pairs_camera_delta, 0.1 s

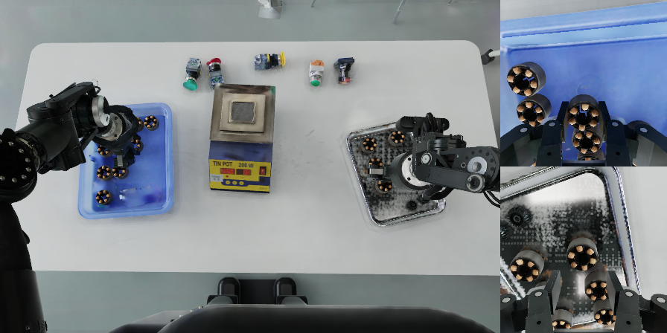R 310 23 826, 4 11 99, -100 -7 5, 49. L -279 -51 891, 2 16 99, 0 99 -16, 34. Camera 859, -3 -28 -96

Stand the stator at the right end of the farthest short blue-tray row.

R: position x=+0 y=+0 z=+0 rotation rx=+0.0 ry=+0.0 rz=+0.1 grip=+1 | L: position x=+1 y=+1 z=+2 rotation rx=-0.1 ry=+0.1 rz=+0.0 grip=-12
